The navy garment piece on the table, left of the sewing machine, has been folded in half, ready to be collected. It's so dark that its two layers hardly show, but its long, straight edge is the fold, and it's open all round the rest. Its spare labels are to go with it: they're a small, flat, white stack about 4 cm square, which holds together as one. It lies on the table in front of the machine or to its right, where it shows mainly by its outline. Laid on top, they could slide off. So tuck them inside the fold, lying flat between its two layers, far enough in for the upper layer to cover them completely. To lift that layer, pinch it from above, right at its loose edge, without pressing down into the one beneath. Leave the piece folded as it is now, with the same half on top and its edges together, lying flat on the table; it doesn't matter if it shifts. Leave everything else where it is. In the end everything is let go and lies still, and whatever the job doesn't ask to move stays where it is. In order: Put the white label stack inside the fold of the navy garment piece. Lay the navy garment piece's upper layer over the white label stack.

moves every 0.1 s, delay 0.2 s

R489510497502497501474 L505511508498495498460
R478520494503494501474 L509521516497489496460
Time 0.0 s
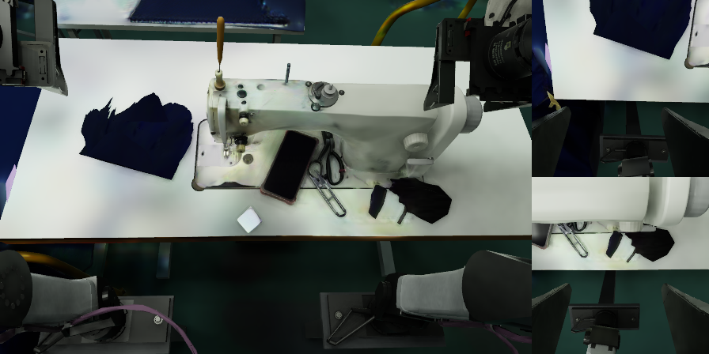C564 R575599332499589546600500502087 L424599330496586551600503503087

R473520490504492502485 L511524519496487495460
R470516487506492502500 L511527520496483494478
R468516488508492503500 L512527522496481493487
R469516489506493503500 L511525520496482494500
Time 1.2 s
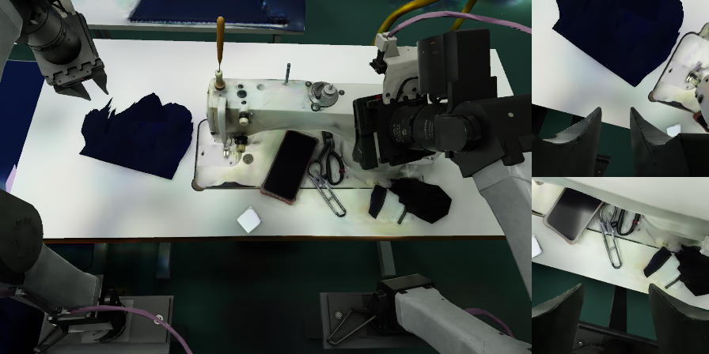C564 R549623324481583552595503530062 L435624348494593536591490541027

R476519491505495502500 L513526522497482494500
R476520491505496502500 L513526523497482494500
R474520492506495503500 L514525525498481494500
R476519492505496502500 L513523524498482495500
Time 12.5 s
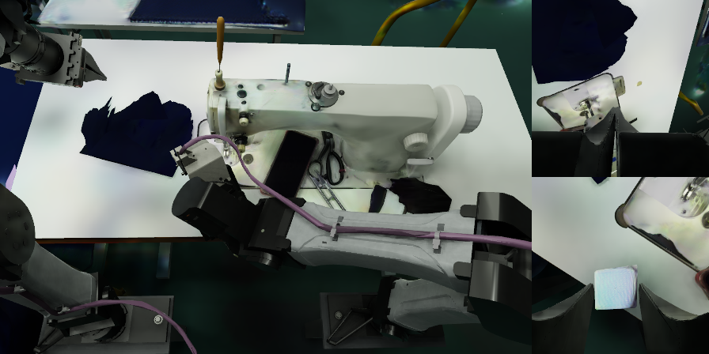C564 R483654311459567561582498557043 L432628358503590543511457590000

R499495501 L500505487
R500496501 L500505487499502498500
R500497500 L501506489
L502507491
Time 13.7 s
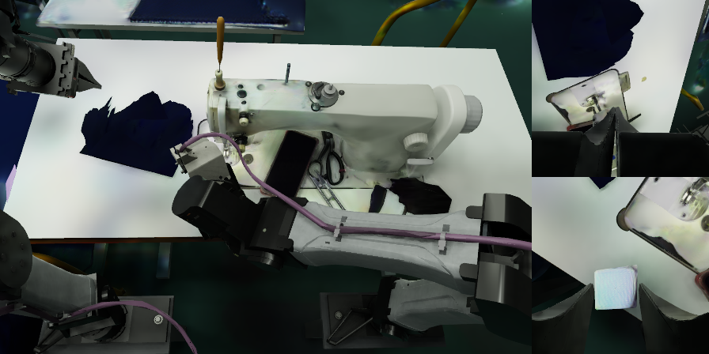C564 R482652311458566562582499557043 L431628353505590543512456589000

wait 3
L504511509497503503534
L507522519494507506534
L506522519494506506522
L507524525494508509500
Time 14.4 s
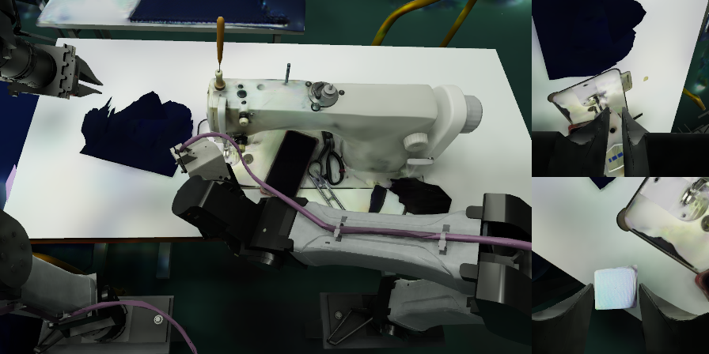C564 R482652311457566562582499557043 L432629353505591542513458590022

L506521530495508511500
L504516526497507510500
L504522526495508511500
L504523529495508512500
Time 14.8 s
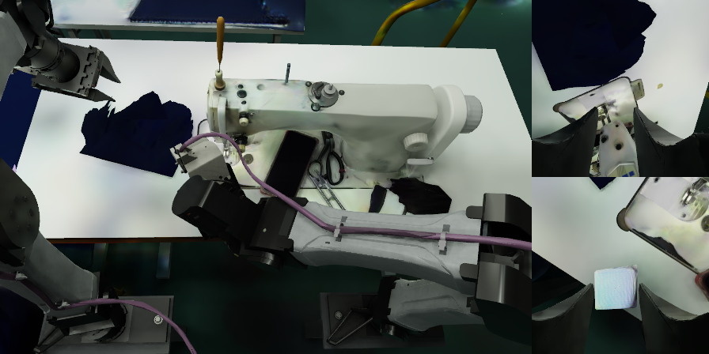C564 R482652311457566562582499557043 L435637359504594534523466591034

L505518525496507510500
L506524523494508511500
L505524527494509512500
L504520525496507510500
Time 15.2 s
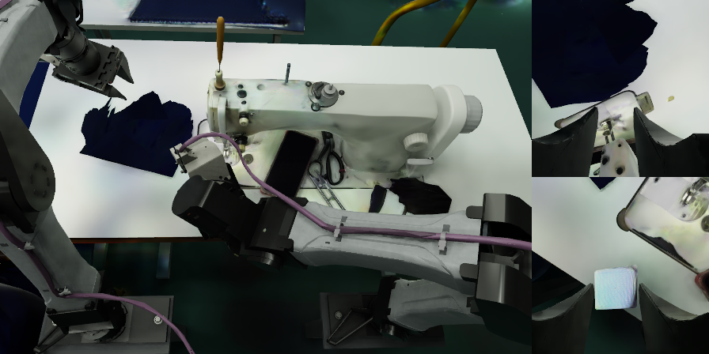C564 R482652311457566562582499557043 L437645366499596528533474591034

L506525523494508511500
L506526526493509512500
L505520525496507511500
L506524522495507510500
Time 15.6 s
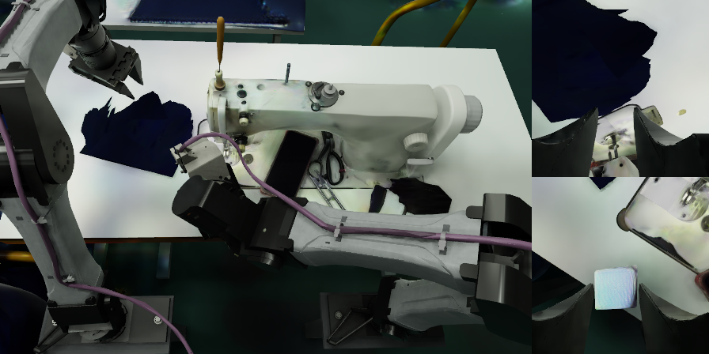C564 R482652311457566562582499557043 L439651372493597522542483589034

L504521521495507510500
L505521524496507510500
L504518516496506509500
L503516514497505508500
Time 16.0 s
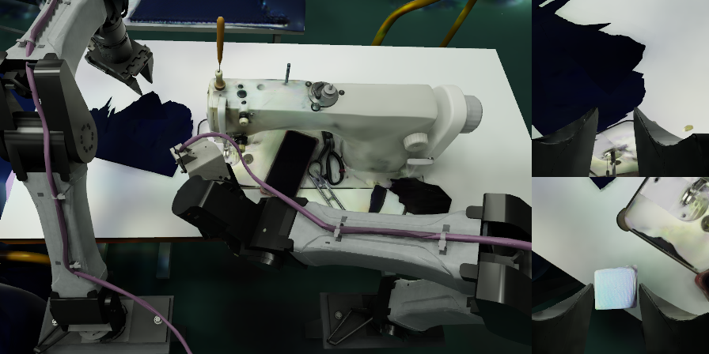C564 R482652311457566562582499557043 L441658379488598517550492586034

L502513514498504507500
L503514515498504507500
L504516512498504506500
L504515510498504506500
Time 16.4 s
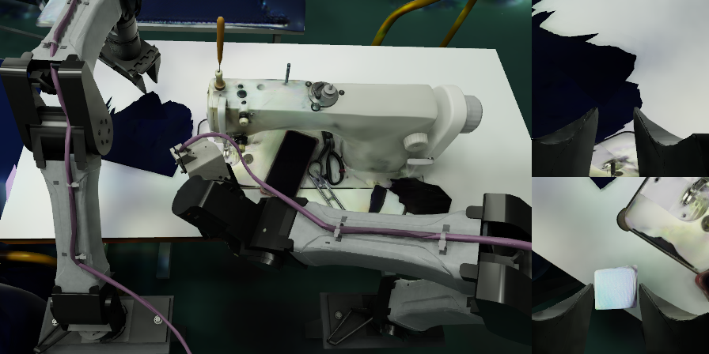C564 R482652311457566562582499557043 L442661382484598514554497584034

L503513509498504506500
L503512510498503506500
L504513510498503506500
L504513508499503505500
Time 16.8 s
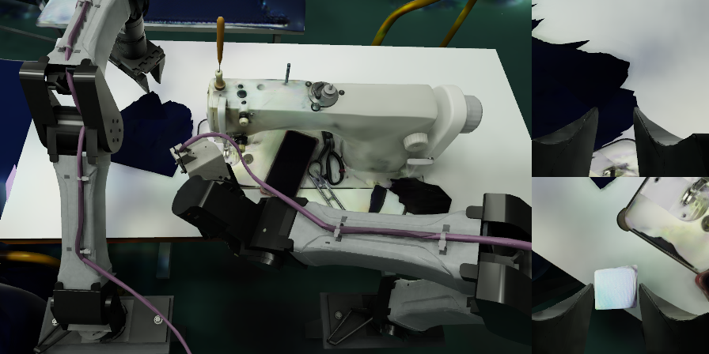C564 R482652311457566562582499557043 L442664385481598512557501582034

L503512506500502504500
L502508504500501504500
L501507504500501504500
L501507504500501503500
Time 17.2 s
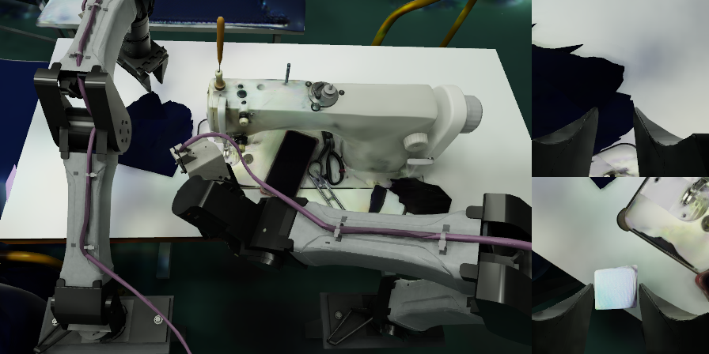C564 R482652311457566562582499557043 L443665386480597511558503581034

L502508502499501503500
L502508501
L501505501
hold
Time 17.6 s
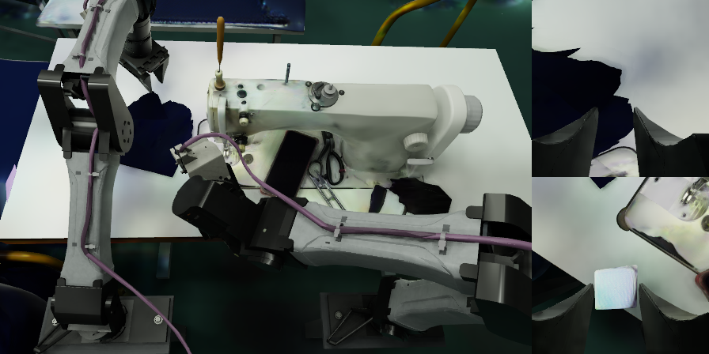C564 R482652311457566562582499557043 L443666387478597511558504581034

hold
hold
hold
hold
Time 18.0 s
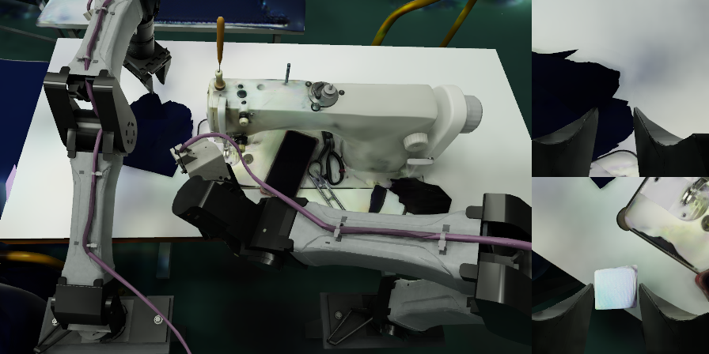C564 R482652311457566562582499557043 L443667387477597511559505581034

hold
hold
hold
hold
hold
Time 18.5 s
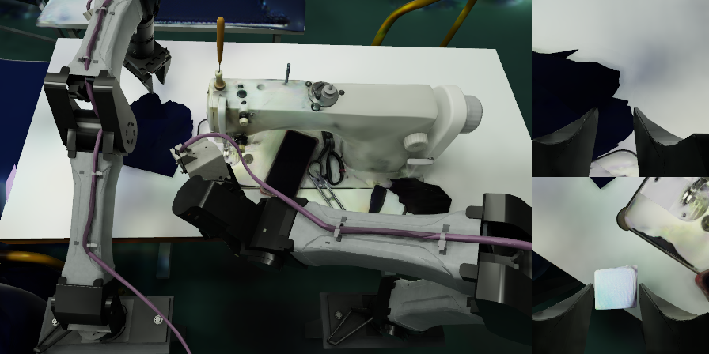C564 R482652311457566562582499557043 L443667387477597511559505581034

hold
L498505501
L495510502500500499500
L494513501
L493514497498500498500
L492508498
L493504498
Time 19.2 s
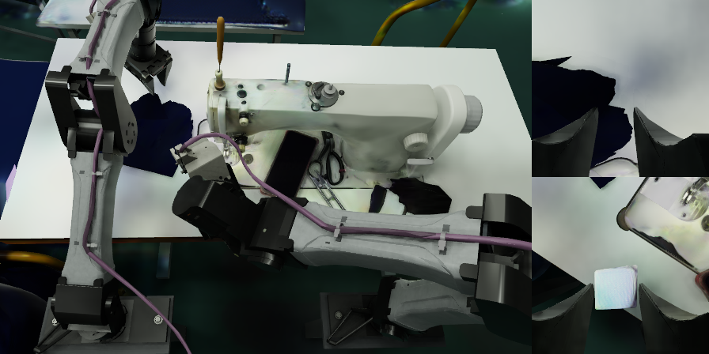C564 R482652311457566562582499557043 L443672388477597511559505580034

L496502499
L498501498
L499497499
L499497499
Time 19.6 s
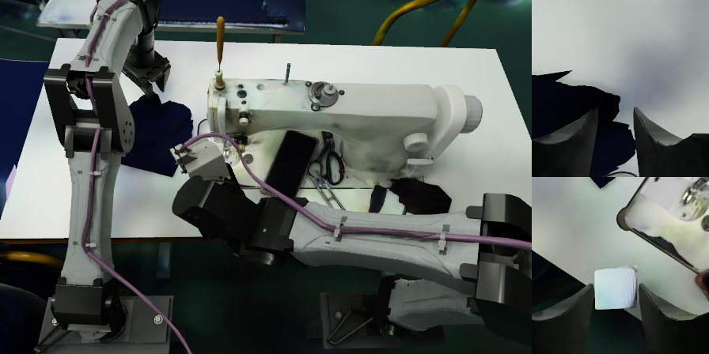C564 R482652311457566562582499557043 L441675388477597509559506581034

L499496499
L499495499
L499495499
L499495499
